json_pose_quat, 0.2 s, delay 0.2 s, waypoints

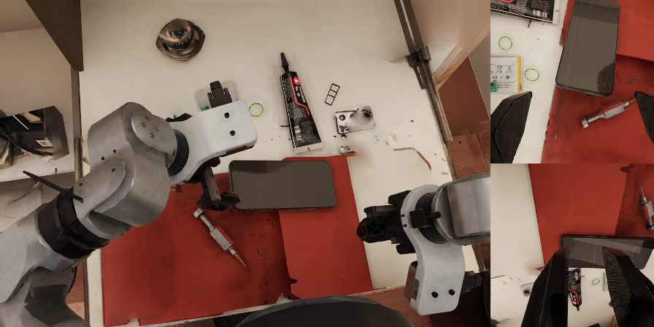R 170 -128 144, 9 31 -95, 2 95 31, 24. L 273 31 141, 5 -50 -87, -99 -16 3, 81. Camera 97 35 688, 31 -5 -95, -15 -99 0
{"right": {"position": [0.170, -0.128, 0.144], "rotation": [0.046, 0.015, 0.987, 0.156], "gripper": 0.024}, "left": {"position": [0.273, 0.031, 0.141], "rotation": [0.179, 0.739, -0.622, 0.187], "gripper": 0.081}}

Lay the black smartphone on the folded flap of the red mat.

{"done": true}
